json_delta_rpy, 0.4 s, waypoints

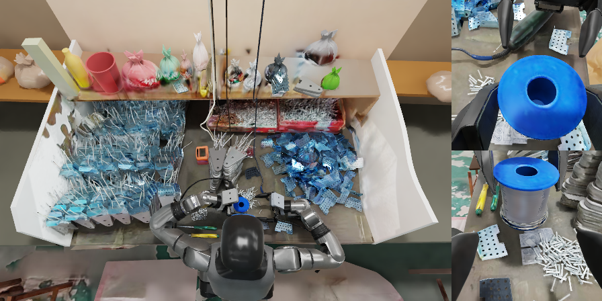R 202 -64 117, 3 95 -31, 100 -4 -1, 81. L 204 -2 131, 6 -84 -53, -100 -9 3, 61. Camera -107 45 1157, 47 2 -88, 4 -100 0

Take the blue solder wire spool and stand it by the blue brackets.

{"right": {"position": {"x": 0.1, "y": 15.6, "z": -4.4}, "rotation": {"roll": -0.3, "pitch": 0.3, "yaw": 0.1}, "grip": 1.00}, "left": {"position": {"x": 2.2, "y": -4.2, "z": 9.3}, "rotation": {"roll": -1.9, "pitch": -1.2, "yaw": -0.2}, "grip": 0.25}}
